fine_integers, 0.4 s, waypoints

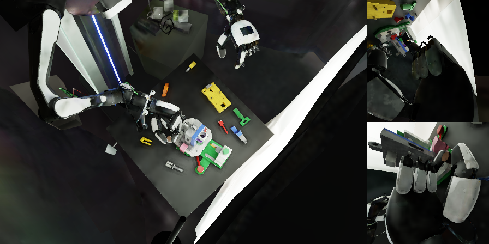R 467 -122 58, 62 -38 -69, -61 -78 -12, 13, tips 37 92 67, 39 52 73, 22 74 5, 36 74 -9, 47 74 -25. L 423 242 146, 11 -88 -46, 98 1 21, 54, tips 43 -113 77, 42 -32 80, 28 -73 16, 41 -70 3, 56 -67 -11. Camera 691 -271 1244, -19 19 -96, 70 71 0
46712,-12225,5801,25842,-9620,11605,1286,3746,9206,6714,3914,5231,7267,2169,7423,482,3618,7367,-933,4712,7402,-2497,42250,24150,14633,16020,14145,-7336,5440,4302,-11261,7692,4169,-3200,8015,2787,-7273,1641,4133,-7017,271,5575,-6740,-1148

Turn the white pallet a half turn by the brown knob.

47109,-12541,5800,26330,-8995,11747,0,3744,9225,6720,3913,5238,7264,2169,7423,481,3618,7367,-933,4710,7401,-2498,42251,24157,14629,16018,14151,-7316,6003,4308,-11199,7687,4174,-3240,8007,2788,-7273,1642,4133,-7017,272,5579,-6740,-1144
